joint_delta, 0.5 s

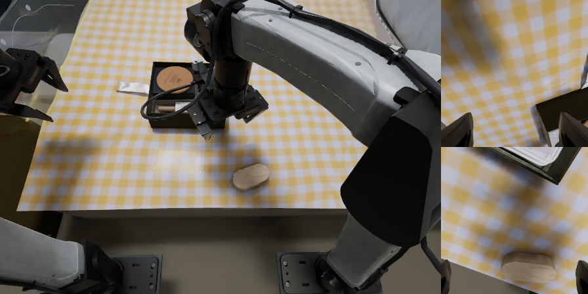R joints 34 112 99 -80 -5 7, 289 -17 123, -9 5 -99, 45 -89 -8, 97. L joints 22 103 98 -85 10 -52, 317 325 175, 8 -16 -98, 96 -26 12, 66. Camera 48 0 551, 41 -1 -91, -2 -100 0

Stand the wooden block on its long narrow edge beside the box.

R484495409445495520501 L500500500500500500501
